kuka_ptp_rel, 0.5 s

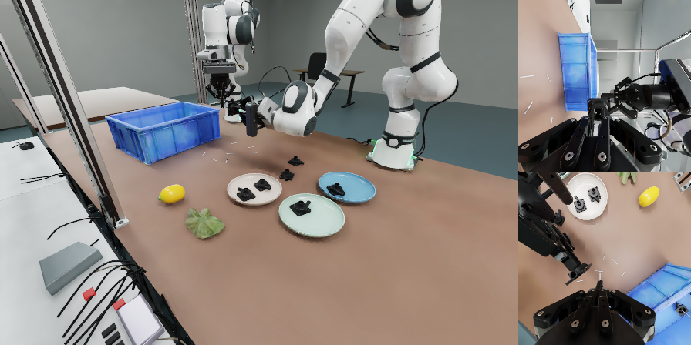R joints 87 22 -50 -101 19 114 -23, 452 -93 258, 0 0 -100, 82 -57 0, 2. L joints -22 25 -14 -125 -118 112 65, 432 -18 244, 1 -100 0, 0 0 100, 18. Camera 1082 696 479, -64 -59 -49, -67 74 0

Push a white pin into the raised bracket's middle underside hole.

R: PTP_REL {A1 2.68, A2 -0.89, A3 -0.05, A4 -1.29, A5 -0.55, A6 0.76, A7 2.96}
R: GRIP(0.1)
L: GRIP(0.3)
